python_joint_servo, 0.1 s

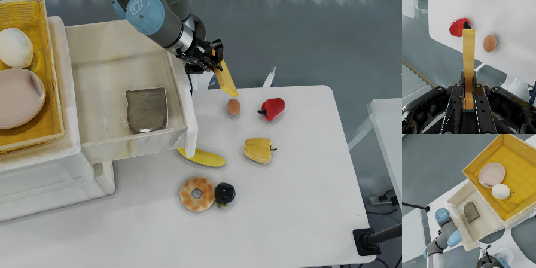R joints 133 -78 -125 -64 126 4, 267 274 245, -38 45 -81, 52 -62 -59, 11. Camera 830 466 999, -42 -17 -89, -42 91 3
arm.servo_j([2.318, -1.367, -2.181, -1.121, 2.198, 0.069])
arm.gripper.move(0.011)

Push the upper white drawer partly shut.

arm.servo_j([2.272, -1.378, -2.161, -1.163, 2.200, 0.013])
arm.gripper.move(0.000)
